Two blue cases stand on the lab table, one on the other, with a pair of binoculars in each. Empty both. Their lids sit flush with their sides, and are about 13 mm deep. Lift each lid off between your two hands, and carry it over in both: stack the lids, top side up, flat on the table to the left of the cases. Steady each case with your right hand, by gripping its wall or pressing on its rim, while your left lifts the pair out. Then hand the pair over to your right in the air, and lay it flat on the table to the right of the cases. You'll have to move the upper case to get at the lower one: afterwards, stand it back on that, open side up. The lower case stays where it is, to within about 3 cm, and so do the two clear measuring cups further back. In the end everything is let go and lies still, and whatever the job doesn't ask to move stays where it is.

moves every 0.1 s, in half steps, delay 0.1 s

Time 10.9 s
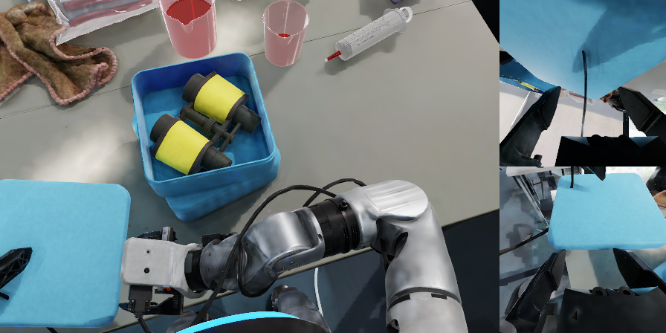C569 R459646266415552501500498600067e541619280 L422638271514578561403523493082e429579205

R473522485499494510500 L543580486490516481500
R470526482499494512500 L545586485489518480500
R472518482499494512500 L545576485489518480500
R468512479498494514500 L544572482487518480500
R466512481498494516500 L546574483487520480500
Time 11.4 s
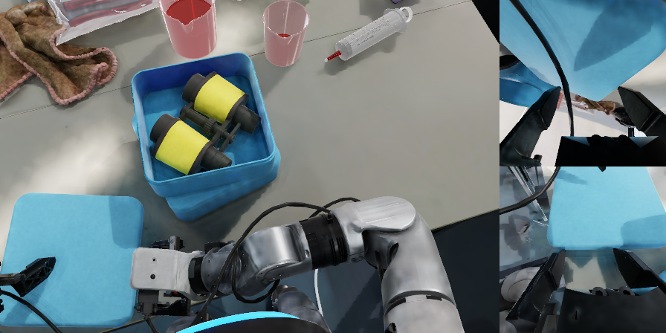C569 R460661266419558501500498600067e541625277 L423652271518580557403524496082e425585210

R466510479498494516500 L546572481485522479500
R466498479497494518500 L546556481487522480500
R465480476499494520500 L545540479489518480500
R471482476497494518500 L547534477489516479500
R481488477499494512500 L539526477490514481500
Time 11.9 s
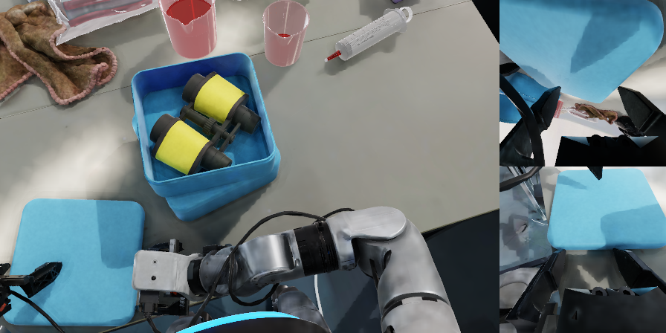C569 R458667266418557501500498600067e540627275 L421661271520582553403523500082e423590214

R489492480498496508500 L526522478490510483500
R501496482499496504500 L508516477491506487500
R512502485498496501500 L488512476492502492500
R523488483 L483498479493502496500
R529476483498498499500 L475484483494500500500
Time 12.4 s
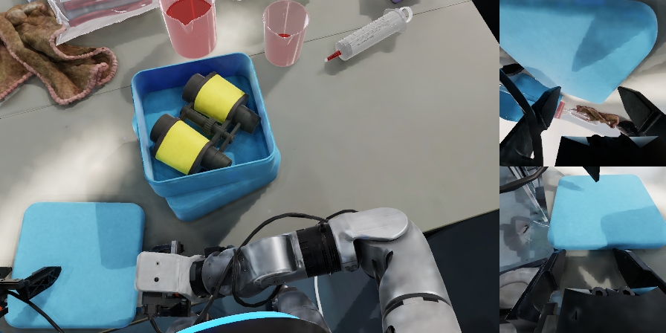C569 R459667266417556501500498600067e541627275 L422661270526582551404529503082e423590215

R532450473 L476460488493498504500
R527426468e528486505 L484442490493496504500
R519428468497496503500e520488503 L492446490493498502500
R513440472499496504500 L499462489492498500500
R507468481 L499484489494498500500
